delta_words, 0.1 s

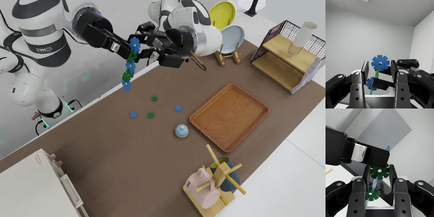R -73 318 352, 69 -6 -72, -54 -71 -45, 32. L -53 303 361, -64 -45 -62, -60 -21 77, 43. Camera 957, 0 83 55, 100 1 0

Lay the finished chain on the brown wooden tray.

R left 1 down 2 tipaway 0 close 32 L left 3 up 2 near 2 tipaway 0 close 1
